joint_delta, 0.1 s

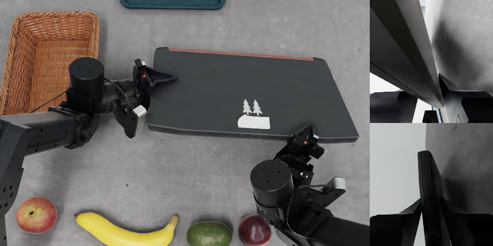R joints 40 79 20 32 66 121, 314 -246 120, 86 -46 -21, -14 18 -97, 34. L joints -21 120 62 40 47 101, 440 11 89, 36 -90 -23, -15 19 -97, 33. Camera -3 -4 848, 42 -2 -91, -1 -100 1

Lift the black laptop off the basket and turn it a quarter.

R503583509445523552478 L495510508486499545479
